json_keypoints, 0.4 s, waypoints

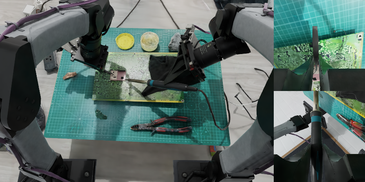R 242 -93 142, -18 82 -55, -22 -58 -79, 21. L 333 126 46, 4 23 -97, 97 -26 -2, 8. Camera 23 -8 631, 36 1 -93, 1 -100 -1
{"right": {"points": [263.2, -191.1, 208.0, 246.4, -81.1, 158.5, 237.4, -104.8, 126.0]}, "left": {"points": [328.4, 97.5, 162.4, 346.6, 121.9, 45.5, 319.6, 129.3, 46.2]}}

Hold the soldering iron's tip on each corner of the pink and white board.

{"right": {"points": [263.6, -190.6, 208.8, 246.0, -84.1, 155.4, 241.7, -95.0, 139.0]}, "left": {"points": [328.7, 97.4, 162.5, 342.8, 123.0, 45.7, 323.5, 128.2, 46.2]}}
